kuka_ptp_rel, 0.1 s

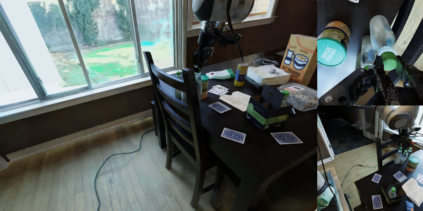R joints -6 17 -2 -111 14 140 -36, 663 -64 226, 22 11 -97, -33 94 3, 25. Camera 109 399 485, 77 -34 -54, -44 -89 -7

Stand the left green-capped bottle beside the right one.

PTP_REL {A1 0.04, A2 0.83, A3 0.10, A4 0.04, A5 0.06, A6 0.93, A7 -0.22}
GRIP(0.1)
